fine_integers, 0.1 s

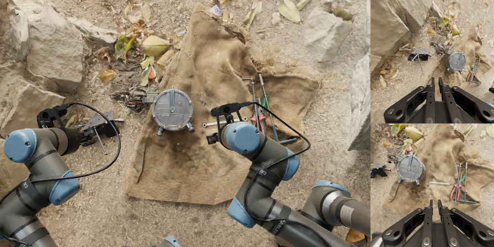R 414 -114 278, 14 0 -99, 0 -100 0, 17. L 506 297 334, 8 -30 -95, 13 -94 31, 14. Camera 352 33 1439, 11 -3 -99, -25 -97 0
41400,-11449,27770,-31300,-8,-2241,1696,50615,29689,33358,28255,2071,878,1440

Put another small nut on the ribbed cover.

40541,-12039,28244,-31316,-11,-2241,1672,50300,29686,33686,28246,1559,942,1454
